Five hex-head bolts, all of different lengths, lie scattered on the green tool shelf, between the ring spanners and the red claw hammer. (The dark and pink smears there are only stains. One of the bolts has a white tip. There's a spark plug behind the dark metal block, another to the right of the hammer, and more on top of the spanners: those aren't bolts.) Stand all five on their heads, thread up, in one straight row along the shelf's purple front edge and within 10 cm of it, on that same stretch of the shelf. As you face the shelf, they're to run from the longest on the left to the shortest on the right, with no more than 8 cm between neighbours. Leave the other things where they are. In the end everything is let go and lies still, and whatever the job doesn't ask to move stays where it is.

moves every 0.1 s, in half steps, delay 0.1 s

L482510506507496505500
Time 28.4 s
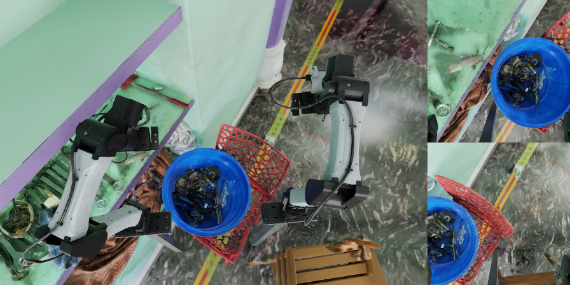C560 R575657379495587548600501510098 L436659343498588547600501503098

L466520510513492510500
L448538516515488515500
L436546519515486521500
L431554521512486524500
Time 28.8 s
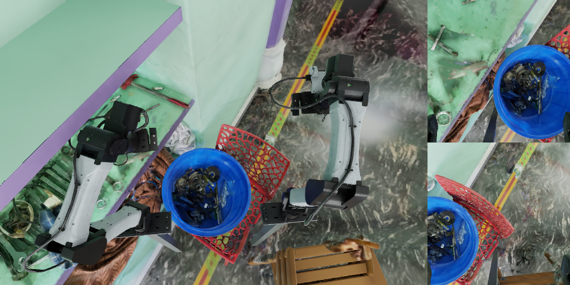C560 R575657379495587548600501510098 L433664345494585552600502507098

L448540516507492520500
L446540515505492519500
L442542520509490519500
L433554520507486520500
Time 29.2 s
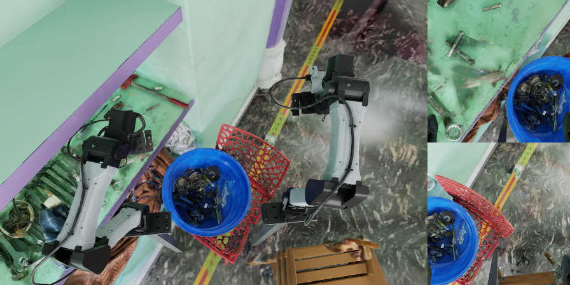C560 R575657379495587548600501510098 L425672349484581556598509515098

L448540511504490517500
L452542513501492513500
L451546519504492510500
L446558521501492509500
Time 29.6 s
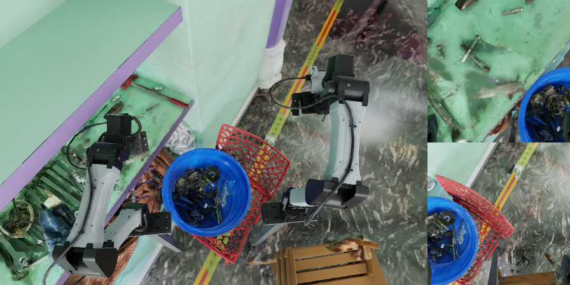C560 R575657379495587548600501510098 L418681353475578557596514523098

L464546513497496507500
L462544515500496506486
L452548522502494505486
L440558521500490504493
